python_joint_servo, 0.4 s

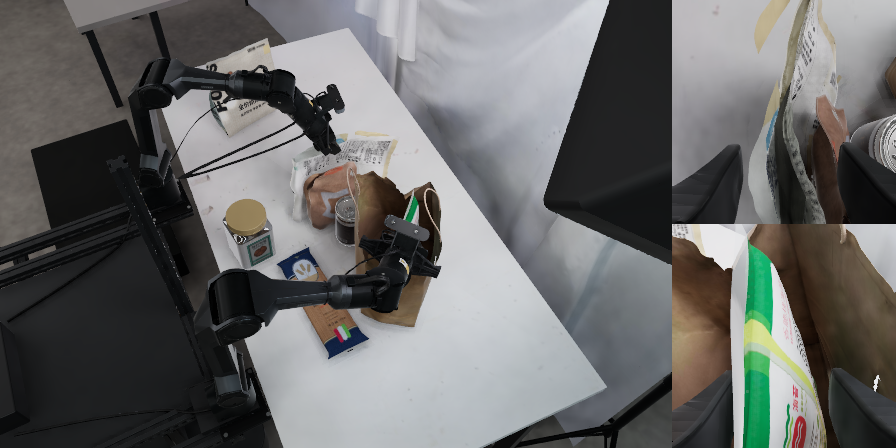R joints -10 93 -68 64 52 -83, 420 -215 257, 58 61 -54, 67 -73 -11, 45. L joints -31 100 -89 13 57 -25, 408 129 237, 50 -4 -87, -13 -99 -2, 49. Camera 23 -745 1217, 24 53 -81, 91 -41 0
right.servo_j([-0.182, 1.628, -1.187, 1.115, 0.907, -1.456])
right.gripper.move(0.045)
left.servo_j([-0.540, 1.742, -1.547, 0.235, 0.988, -0.444])
left.gripper.move(0.049)

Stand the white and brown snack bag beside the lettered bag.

right.servo_j([-0.288, 1.533, -1.184, 1.063, 1.026, -1.427])
left.servo_j([-0.498, 1.798, -1.561, 0.169, 0.931, -0.378])
left.gripper.move(0.050)
